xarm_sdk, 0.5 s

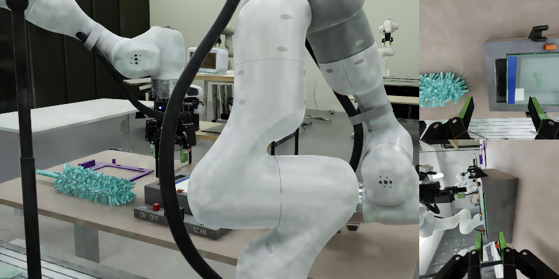R 345 -269 74, -6 99 -14, 1 -14 -99, 29. L 364 24 130, -1 -1 -100, -7 -100 1, 87. Camera -639 -652 458, 85 47 -22, 49 -87 0
right.set_servo_cartesian([344.9, -269.5, 73.7, -97.9, 0.1, 3.6])
right.set_gripper_position(286)
left.set_servo_cartesian([364.1, 24.4, 129.5, 179.6, 0.3, -3.8])
left.set_gripper_position(849)

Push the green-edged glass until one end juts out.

right.set_servo_cartesian([345.2, -269.4, 73.8, -97.8, 0.2, 3.6])
right.set_gripper_position(296)
left.set_servo_cartesian([363.9, 21.0, 129.5, 179.9, 0.2, -3.6])
left.set_gripper_position(850)
